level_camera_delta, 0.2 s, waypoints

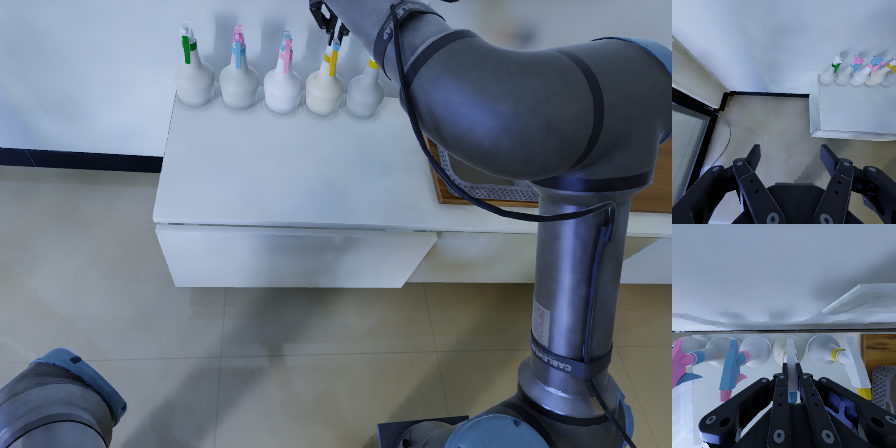R 91 536 809, -2 99 16, 100 1 7, 14. L -426 316 320, -7 88 48, 99 1 13, 88. Camera 734, 14 83 53, 99 -17 0

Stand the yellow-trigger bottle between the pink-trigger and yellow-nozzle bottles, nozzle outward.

R501504500499500500534
